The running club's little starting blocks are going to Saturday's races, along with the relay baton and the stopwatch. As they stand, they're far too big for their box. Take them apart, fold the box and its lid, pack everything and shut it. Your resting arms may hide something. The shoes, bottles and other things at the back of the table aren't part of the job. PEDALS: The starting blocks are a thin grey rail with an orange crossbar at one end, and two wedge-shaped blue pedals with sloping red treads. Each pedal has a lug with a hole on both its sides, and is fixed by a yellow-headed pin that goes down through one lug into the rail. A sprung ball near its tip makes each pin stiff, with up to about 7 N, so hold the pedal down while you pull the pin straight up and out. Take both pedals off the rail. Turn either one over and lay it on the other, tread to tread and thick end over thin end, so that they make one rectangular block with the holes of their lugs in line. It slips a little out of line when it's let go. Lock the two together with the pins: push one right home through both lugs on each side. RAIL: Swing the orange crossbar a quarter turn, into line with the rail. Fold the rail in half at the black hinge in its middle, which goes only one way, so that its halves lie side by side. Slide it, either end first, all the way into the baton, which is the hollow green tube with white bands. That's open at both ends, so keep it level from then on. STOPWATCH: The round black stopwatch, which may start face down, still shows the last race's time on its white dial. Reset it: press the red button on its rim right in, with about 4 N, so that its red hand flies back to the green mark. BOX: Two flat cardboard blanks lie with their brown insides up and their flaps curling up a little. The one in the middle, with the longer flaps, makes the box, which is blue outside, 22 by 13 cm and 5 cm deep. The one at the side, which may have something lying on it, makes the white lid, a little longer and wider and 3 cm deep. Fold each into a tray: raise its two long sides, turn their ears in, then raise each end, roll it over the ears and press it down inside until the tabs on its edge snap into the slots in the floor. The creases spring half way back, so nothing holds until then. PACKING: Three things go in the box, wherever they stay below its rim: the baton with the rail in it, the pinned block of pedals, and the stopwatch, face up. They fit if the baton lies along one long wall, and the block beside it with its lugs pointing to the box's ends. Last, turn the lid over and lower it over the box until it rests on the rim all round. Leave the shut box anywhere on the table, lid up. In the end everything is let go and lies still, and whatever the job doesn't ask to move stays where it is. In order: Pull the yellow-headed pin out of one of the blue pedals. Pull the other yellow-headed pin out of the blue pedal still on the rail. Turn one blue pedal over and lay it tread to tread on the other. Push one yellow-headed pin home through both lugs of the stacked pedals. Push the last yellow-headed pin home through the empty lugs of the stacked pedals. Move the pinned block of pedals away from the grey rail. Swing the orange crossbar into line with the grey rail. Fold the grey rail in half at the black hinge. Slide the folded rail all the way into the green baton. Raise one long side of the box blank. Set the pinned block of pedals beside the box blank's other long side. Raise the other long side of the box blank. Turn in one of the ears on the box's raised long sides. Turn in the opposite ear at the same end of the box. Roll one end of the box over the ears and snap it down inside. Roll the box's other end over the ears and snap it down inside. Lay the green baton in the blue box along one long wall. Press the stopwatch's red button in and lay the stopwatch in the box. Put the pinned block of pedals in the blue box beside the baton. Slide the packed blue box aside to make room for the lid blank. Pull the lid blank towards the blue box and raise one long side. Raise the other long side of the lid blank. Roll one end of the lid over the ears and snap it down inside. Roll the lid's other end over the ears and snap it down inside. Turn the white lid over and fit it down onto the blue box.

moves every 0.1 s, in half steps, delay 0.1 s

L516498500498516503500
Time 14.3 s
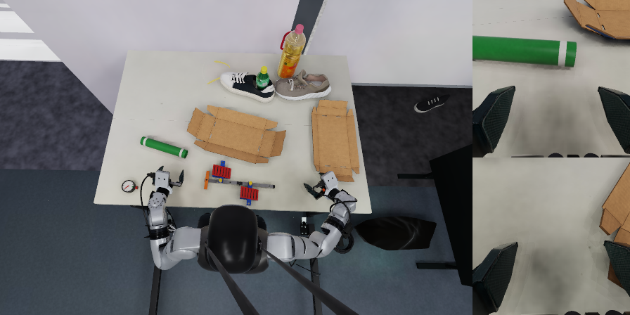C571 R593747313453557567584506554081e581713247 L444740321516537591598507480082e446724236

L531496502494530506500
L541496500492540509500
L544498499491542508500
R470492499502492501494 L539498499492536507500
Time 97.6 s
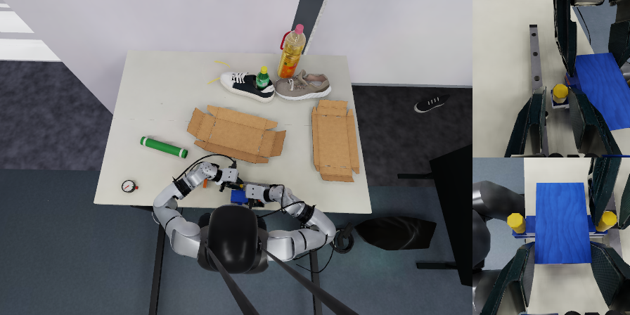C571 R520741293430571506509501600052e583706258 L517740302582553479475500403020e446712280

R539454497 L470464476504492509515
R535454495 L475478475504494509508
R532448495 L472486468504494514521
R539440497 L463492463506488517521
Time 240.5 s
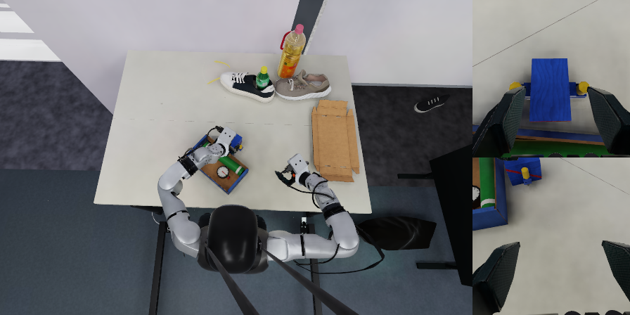C571 R558723320449561561578502563078e586677250 L507733350544567560579503439060e455694293

L504492521
L504490521501498503500
L504488518
L503490511
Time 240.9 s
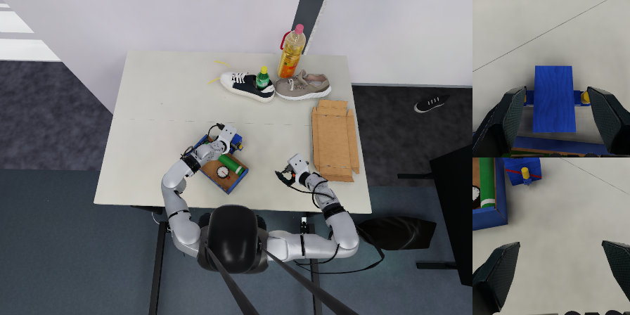C571 R558723320449561561578502563078e586677250 L508734353543568560580503440060e458694295

L502490505
L503490504
L503490504
L503488504
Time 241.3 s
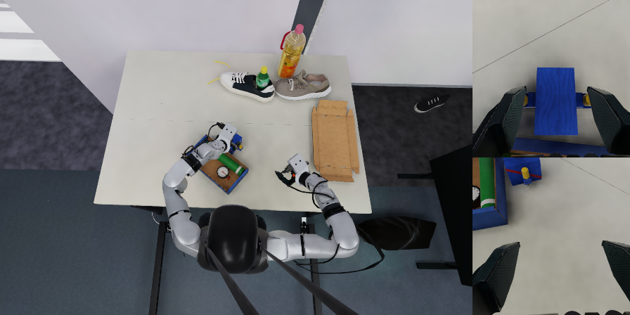C571 R558723320449561561578502563078e586677250 L508734353542568560580503440060e459693295

L503490504
L502494501
hold
hold
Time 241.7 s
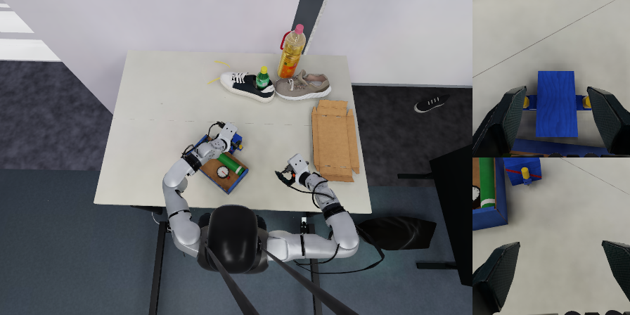C571 R558723320449561561578502563078e586677250 L508732354542567561580504440060e460693295

hold
L508514509
L514524520
L512528527
L503522527
L501522519
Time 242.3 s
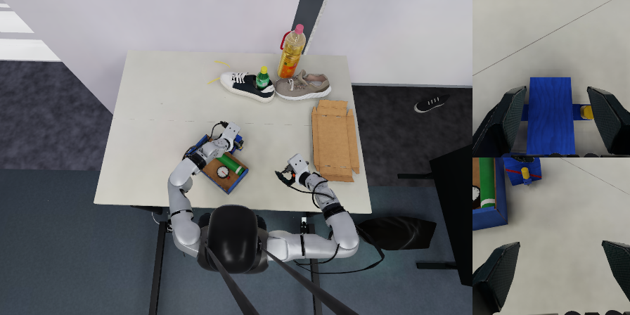C571 R558723320449561561578502563078e586677250 L511736356543568560579502439060e464694296

L495520513
L498518508
L497520505
L497522505
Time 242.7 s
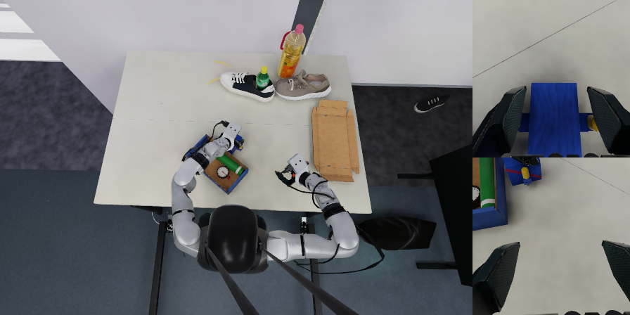C571 R558723320449561561578502563078e586677250 L512739358543567560580503440060e467695296

L497522505
L495518504
L496512503
L496510500
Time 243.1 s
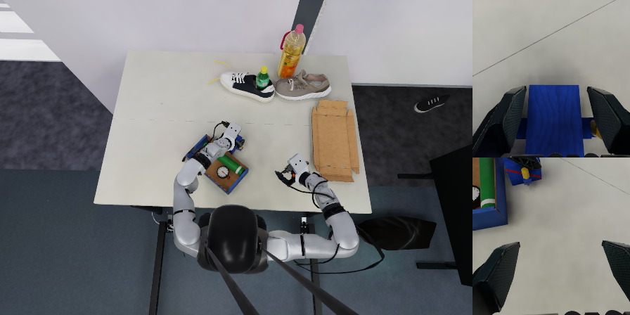C571 R558723320449561561578502563078e586677250 L512741359543567561580503440060e468696296

L494510499
L494510499
L494510499499500502460
L494510499499498502460
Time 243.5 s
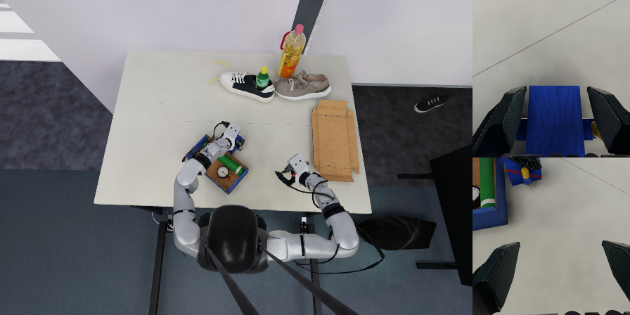C571 R558723320449561561578502563078e586677250 L512741359543566561580503440053e469697296

L497508498499500502460
L497506496497500501460
L497506496497500501460
L497506496
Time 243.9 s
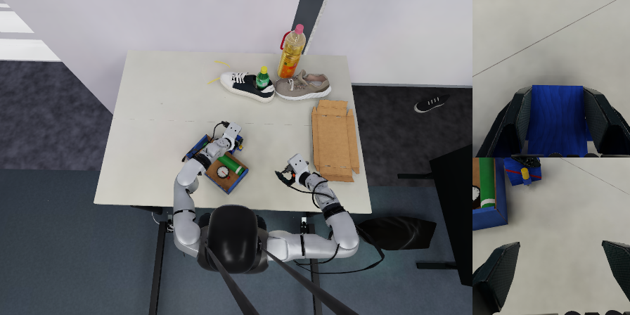C571 R558723320449561561578502563078e586677250 L512741359543566561580503440046e469697296

L497506498
L497506498
L498504499
L499504497
L499504497
L499504497
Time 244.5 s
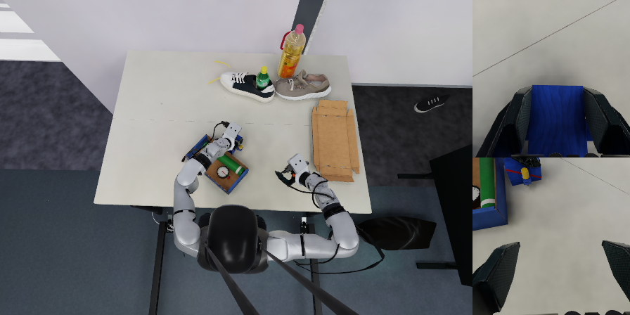C571 R558723320449561561578502563078e586677250 L512741359543566561580503440046e468696296

L499504497
L497464496
L497422494
L501398494
L515388497505502491490
L510408494504502493490
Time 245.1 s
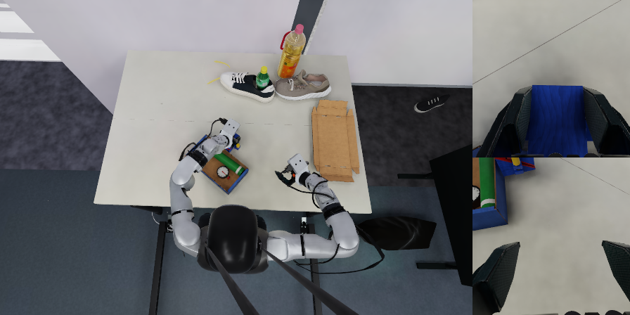C571 R558723320449561561578502563078e586677250 L509732358540570560580505440046e465691297

L499422490504502493490
L477446480504506493490
L455462470504506493490
L459472463505510491490
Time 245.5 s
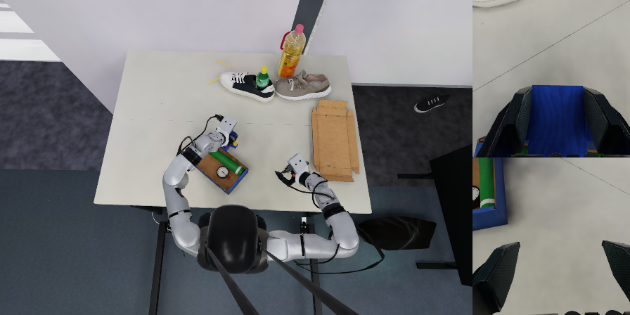C571 R558723320449561561578502563078e586677250 L504724355540570559580505440046e459687296

L460474461505510491490
L461472464508512491490
L467472465508512491490
L488470480509510492490e468504475
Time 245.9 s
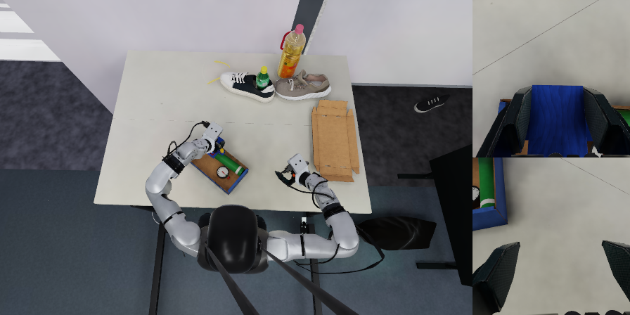C571 R558723320449561561578502563078e586677250 L492725347542571556578504437046e447687290

L493470487509508492490e477504480
L486470492508506493490
L481468494510504494490
L487472495510504494490
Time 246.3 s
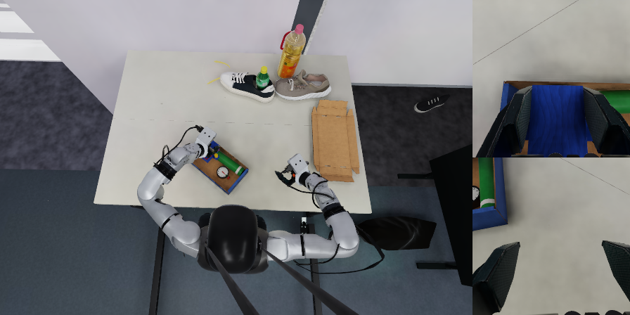C571 R558723320449561561578502563078e586677250 L487725343545571554576503435046e442687285

L494474499508504493490
L495472502511504492490
L495472504510502494490
L494472503510502494490
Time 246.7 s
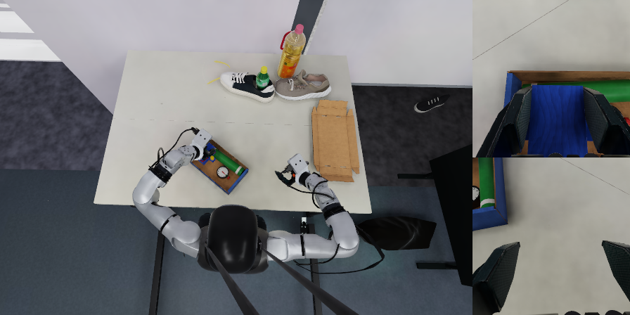C571 R558723320449561561578502563078e586677250 L484725341546571554574502433046e439686282

L496472503508502493490
L495474504510502494490
L502474508510502494490
L505474512510502494490
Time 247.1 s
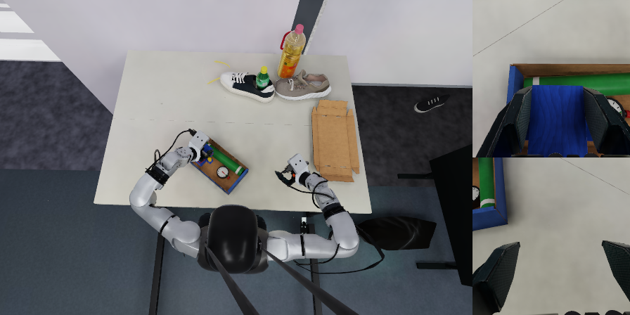C571 R558723320449561561578502563078e586677250 L482725339547571553574502433046e437686280

L507472513510500494490
L505474512510500494490
L505474512510498494490
L507474513510500494490
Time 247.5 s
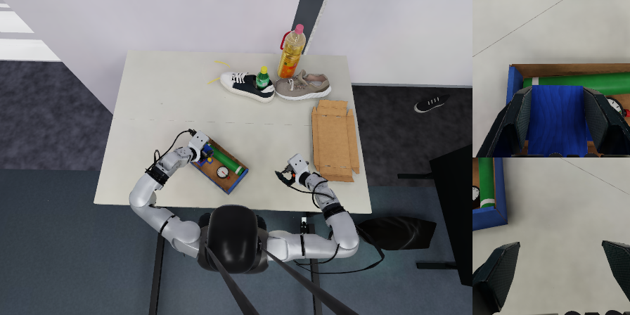C571 R558723320449561561578502563078e586677250 L482724339547570553573502432046e437686280

L506480510506500497490
L503488506
L503492504
hold
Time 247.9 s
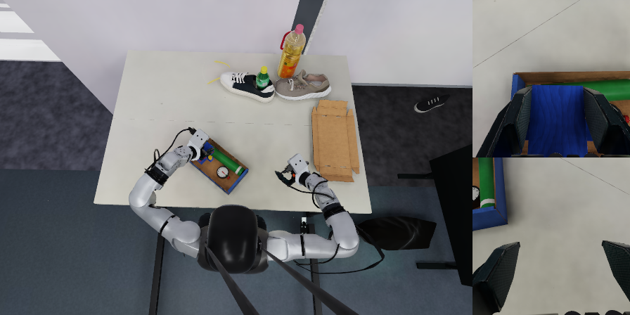C571 R558723320449561561578502563078e586677250 L483722340548568556573503432046e437686280

hold
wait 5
L495516497500498500490
L492534493499496502490
L492544493
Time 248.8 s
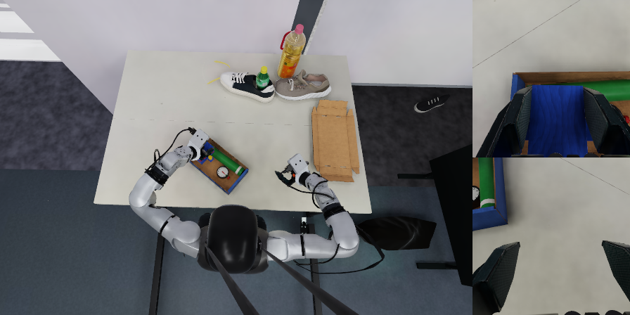C571 R558723320449561561578502563078e586677250 L483723340548568556574503433046e437686280

L494542494
L493540496
L492540493
L495540493
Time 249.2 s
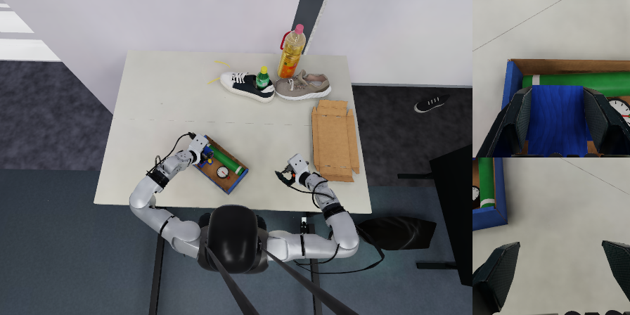C571 R558723320449561561578502563078e586677250 L482730339547568556575503434046e436689279

L498536495
L499526497
L500524500
L498522499
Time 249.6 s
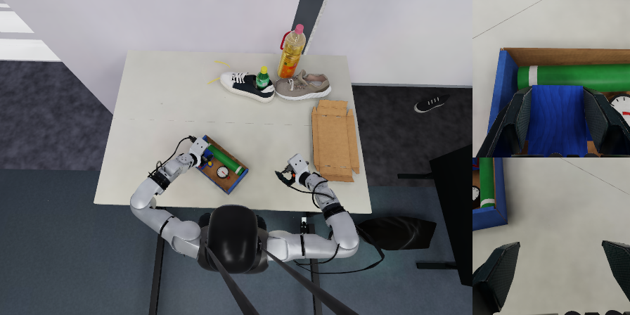C571 R558723320449561561578502563078e586677250 L481735338547568556575503434046e436692278

L498524499
L497522498
L497518498
L497518496
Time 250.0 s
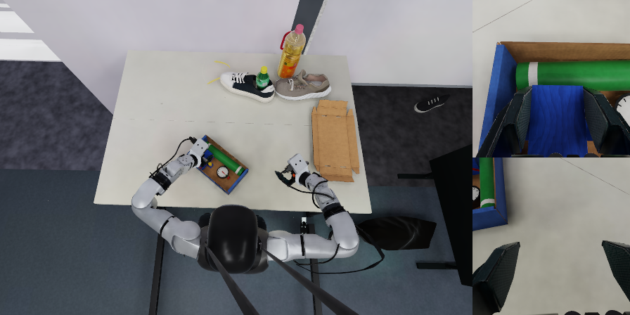C571 R558723320449561561578502563078e586677250 L481739339547568557575503434046e436693278

L499520497
L499516497
L497510496
L498508495
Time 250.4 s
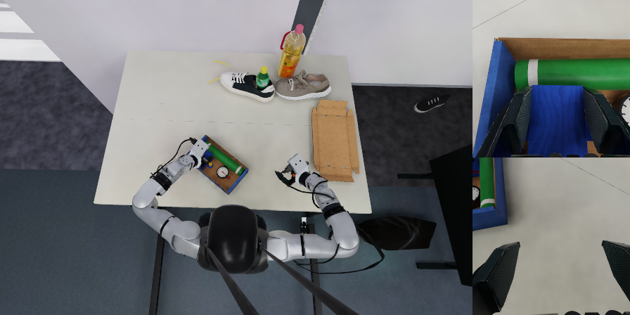C571 R558723320449561561578502563078e586677250 L481740339547567557575503434046e436694278

L498508495
L498508495
L498508495
L498506495
L497506496
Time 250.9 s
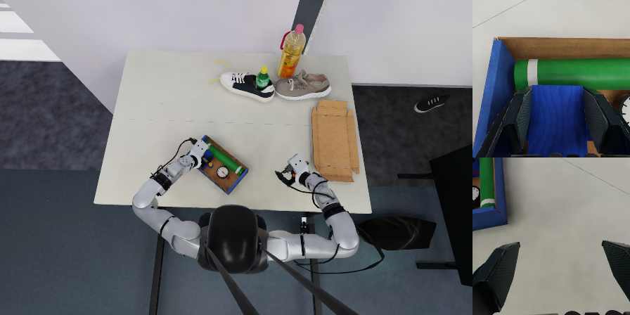C571 R558723320449561561578502563078e586677250 L481740339547567557575504434046e436694278

L497506496
L497504496
L497504496
L497504496
L498504499
L499504497
L498504499
hold
L498504499
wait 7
L501502498500500500514
L501500498500500500509
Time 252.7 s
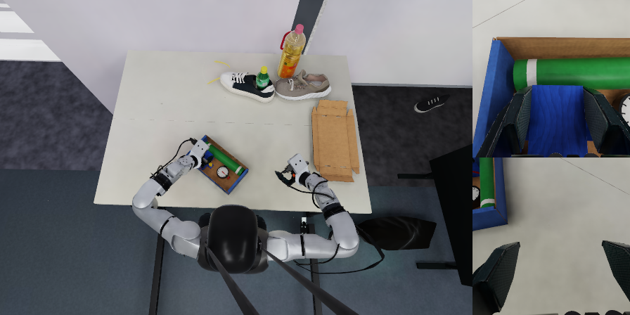C571 R558723320449561561578502563078e586677250 L481741339547567557575504434046e436694278

L501500498500500500506
hold
hold
hold
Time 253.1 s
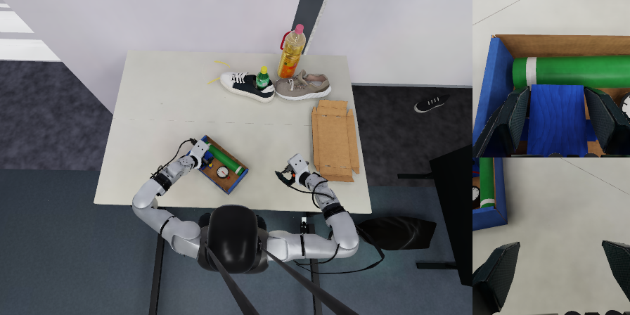C571 R558723320449561561578502563078e586677250 L481741339547568557575504434053e436694278

L496470495
L490442490
L490418485
L495404488504500493500
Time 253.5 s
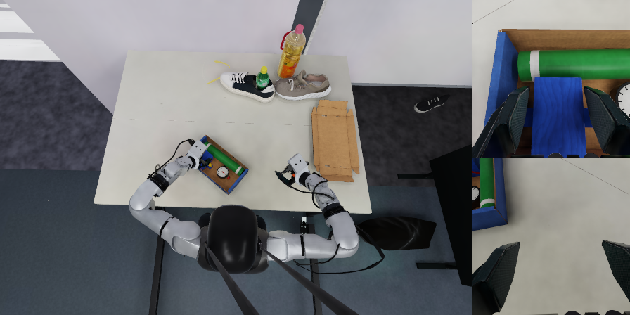C571 R558723320449561561578502563078e586677250 L478737336545570555575504434053e435691276

L497406485504500493500
L478436474507502492500
L461464464509504492500
L456478464511506488500
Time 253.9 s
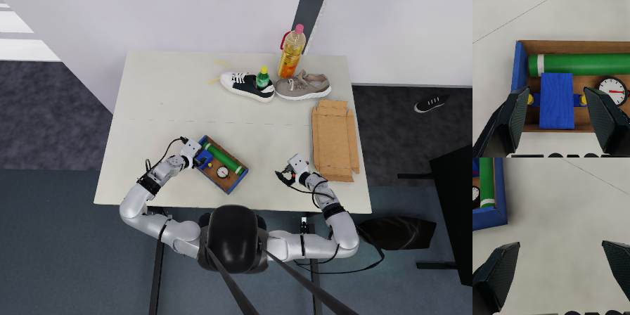C571 R558723320449561561578502563078e586677250 L473726331545570555576503435053e431683270

L459476468516508488500
L450476470518506489500
L453480469517506491500
R470504504500498500500 L476480486514506492500
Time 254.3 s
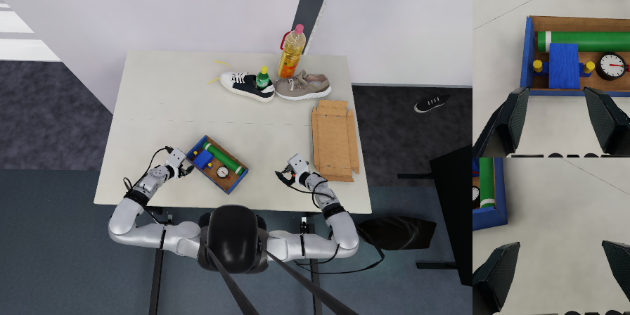C571 R558723320449561561578502563078e586678250 L463726323549566557575501434053e429676258

R441506508500496500500 L496484500512504495500
R419510509498492499500 L502488508509502496500
R420512508497492496500 L498490508507500499500
R424516505496494495500 L498490508
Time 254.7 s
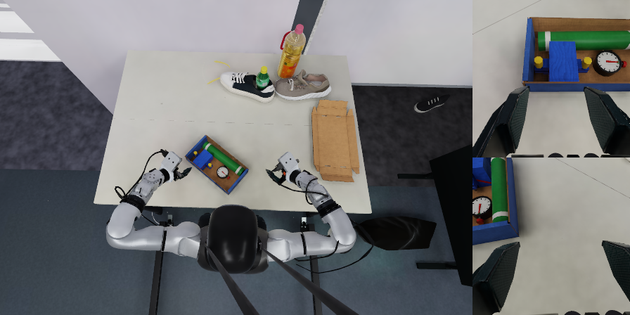C571 R547723323446559560576503565078e586684254 L461724321552562558574501433053e429673255

R423520502496494495500 L498490508
R423520498496494495500 L498492508
R422518495496494495500 L499492506
R423516494496494495500 L498494503
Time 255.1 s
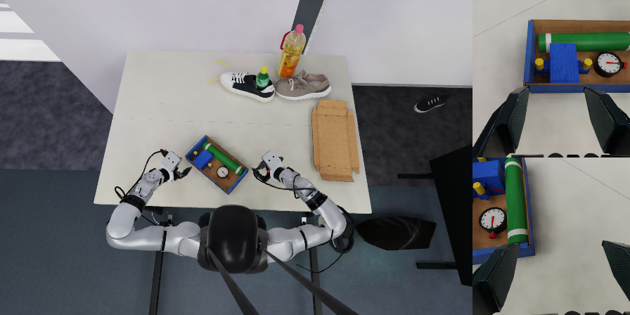C571 R533725325445559558574502568078e584692264 L461724322552562559574502433053e429673255

R420514487497492498491
R422514484497492496491
R424514480499492497495
R424510476499492497484
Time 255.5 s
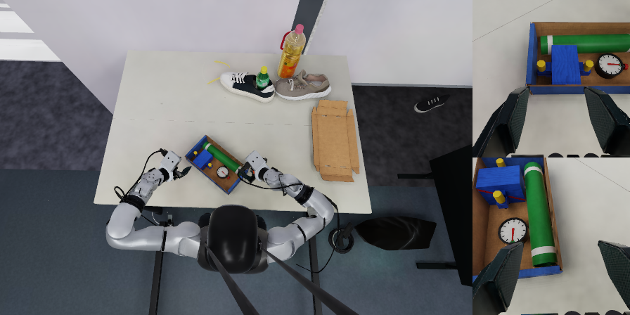C571 R519727323443561555571502570070e578698273 L461723322552561560574503433053e429673255

R425510469499492497484
R425510467499492497491e447534537
R425510462499492497480e445536533
R429506463501492498481
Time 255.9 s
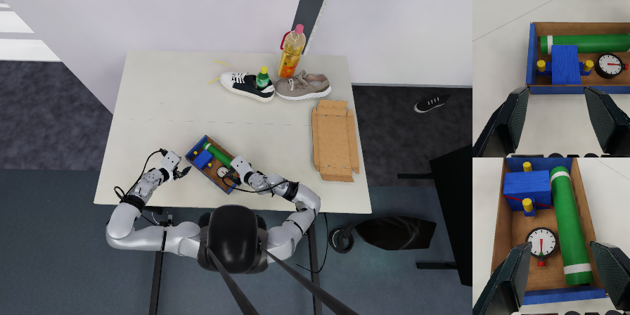C571 R505729319441561553568503573051e570703280 L461723322552561560574503433053e429673255

R441506467502494497489
R452504471502494497500
R461508476501494498488
R470514481501496498488
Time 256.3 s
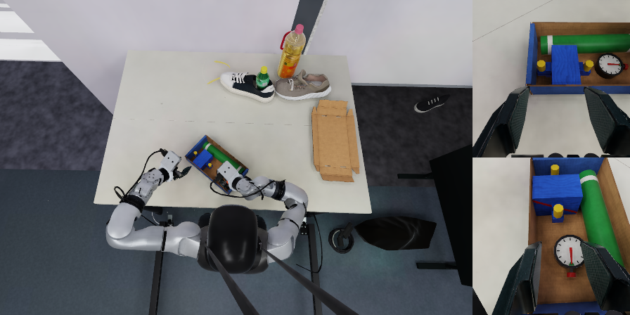C571 R496730314440562551566502575034e562707284 L461723322552561560574503433053e429673255

R472514484502496501493
R477512487
R481510489
R481508489
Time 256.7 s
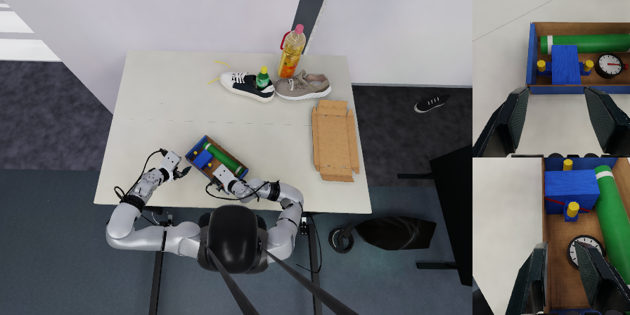C571 R492733312440562550566503575025e558710284 L461723322552561560574503433053e429673255

R481506489e480520495
R481506489e480520495
R484504491503496499500
R489498496505496498500
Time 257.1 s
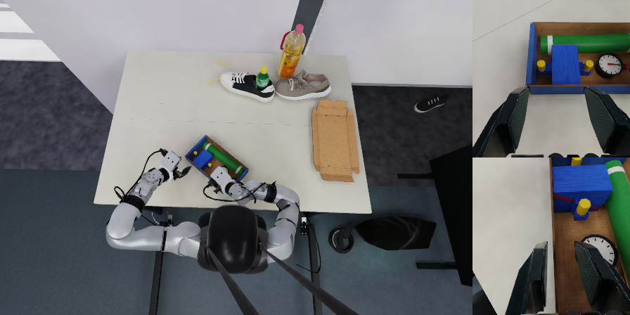C571 R490735310440563550566504575025e556713284 L461723322552561560574503433053e429673255

R491498495503496499500
R492496493
R492496493502494501500
R492496491502494501500
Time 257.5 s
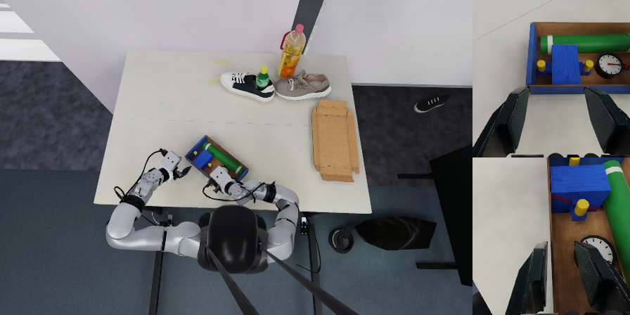C571 R490735311440563550566503575025e555713284 L461723322552561560574503433053e429673255

R489494491503494502500
R494494494
R496496495
R497498496
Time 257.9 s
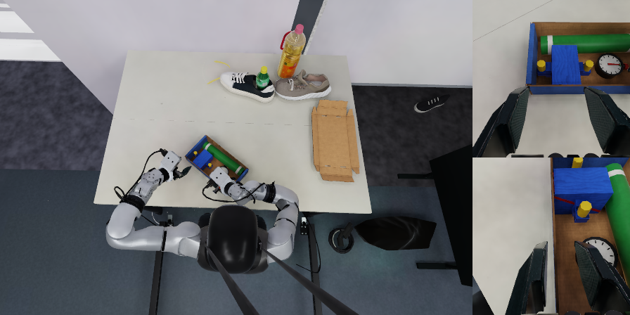C571 R489735310439562550565502576025e555713284 L461723322552561560574503433053e429673255

hold
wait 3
R495514502
R489528503
R487540507
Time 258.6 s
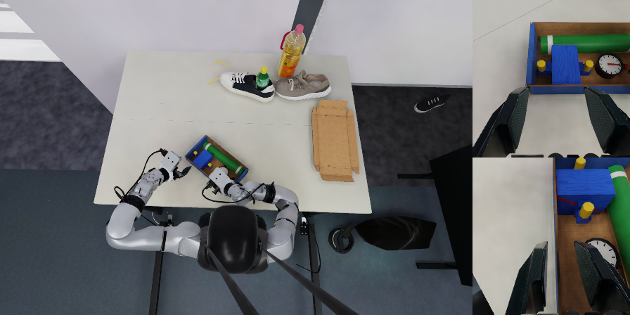C571 R488735310439561550564501577025e555713283 L461723322552561560574503433053e429673255

R489542508
R494528506500502500488
R498514503500502500488
R499504502499502502493
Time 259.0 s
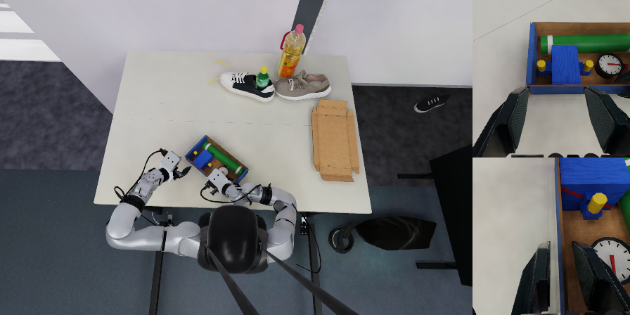C571 R486741311439561550564501577017e554716282 L461723322552561560574503433053e429673255

hold
hold
hold
R501502498498500499487
